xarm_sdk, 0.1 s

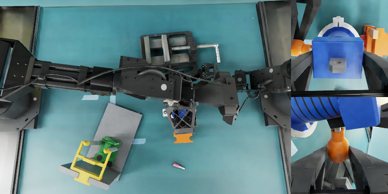R 25 -100 84, 3 95 -30, 30 27 91, 25. L -46 -97 128, 1 -27 -96, -100 -5 1, 58. Camera -142 2 673, 23 2 -97, -1 -100 -2
right.set_servo_cartesian([24.7, -99.5, 84.1, 108.0, -16.5, 173.2])
right.set_gripper_position(274)
left.set_servo_cartesian([-46.2, -97.0, 127.7, 179.5, -15.8, -86.9])
left.set_gripper_position(636)

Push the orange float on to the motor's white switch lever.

right.set_servo_cartesian([31.8, -100.2, 82.6, 108.2, -16.9, 171.7])
right.set_gripper_position(149)
left.set_servo_cartesian([-41.2, -96.3, 121.7, 180.0, -14.9, -86.5])
left.set_gripper_position(503)
